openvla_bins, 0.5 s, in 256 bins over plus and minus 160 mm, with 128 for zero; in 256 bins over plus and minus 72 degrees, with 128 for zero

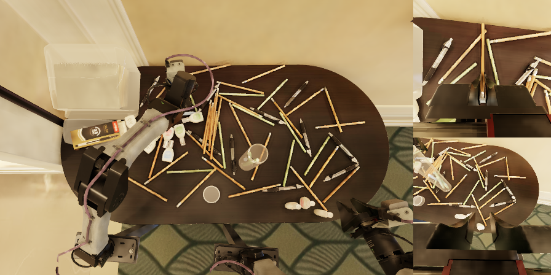R 385 179 629, -18 -75 64, 98 -18 6, 37. L -97 -159 861, -5 -53 84, 99 -11 0, 7. Camera 822, 0 -24 -97

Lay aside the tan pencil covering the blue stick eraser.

128 128 128 128 128 128 109 128 127 128 128 128 128 63
